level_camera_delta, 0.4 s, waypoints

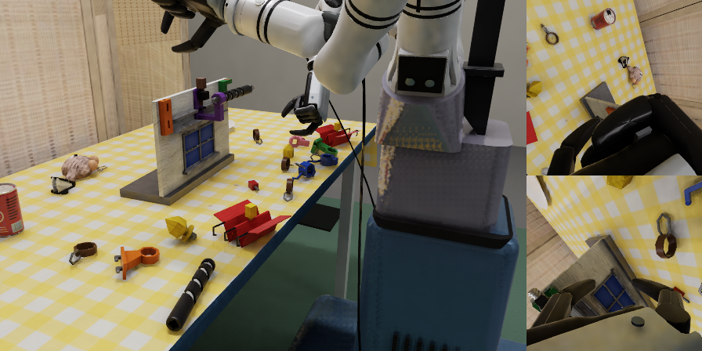R 62 275 1084, -77 61 19, 34 65 -68, 41, tips -7 69 134, -6 131 141, -14 89 85, -32 88 81, -51 93 79. L -142 54 726, -56 73 39, -47 -66 59, 29, tips 13 70 134, 15 122 140, 20 86 84, 37 87 77, 56 94 73. Camera 391, 0 35 93, 100 0 0

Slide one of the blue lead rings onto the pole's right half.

R602560525448526496509t500500500i500500500 L500500500500500500505t500500500i500499500
